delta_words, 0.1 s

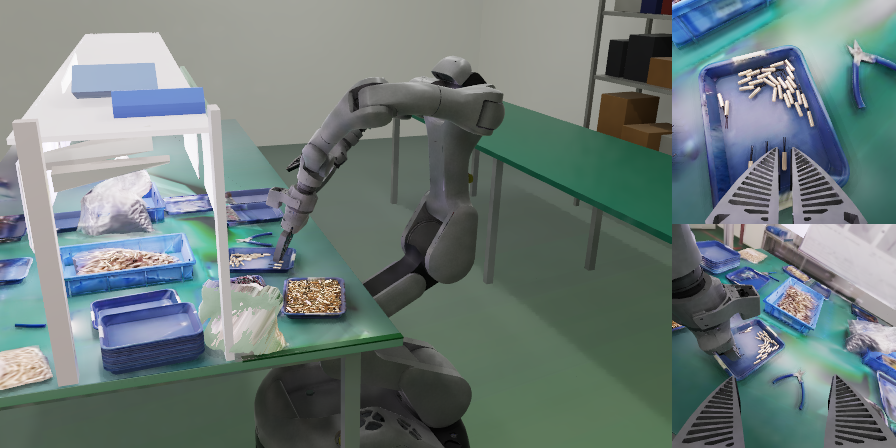R -108 596 2035, -71 64 -28, -61 -37 70, 119. L -174 792 1877, -36 93 11, 30 0 95, 14. Camera 812, 0 34 94, 100 0 0

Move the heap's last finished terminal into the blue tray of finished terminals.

R open 1 L up 7 near 1 tipaway 0 open 1
